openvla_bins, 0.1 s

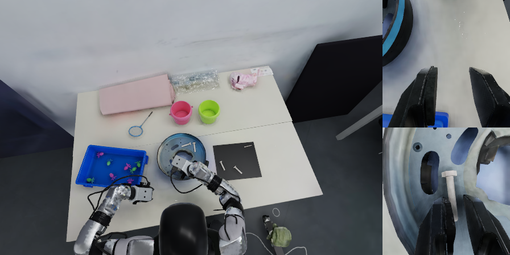R -44 204 1016, -45 18 87, 42 -82 38, 19. L -173 291 921, 62 28 74, -8 95 -29, 31. Camera 1061, -2 -44 -90

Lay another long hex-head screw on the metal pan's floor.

128 128 128 128 128 128 61 128 128 128 128 128 128 99
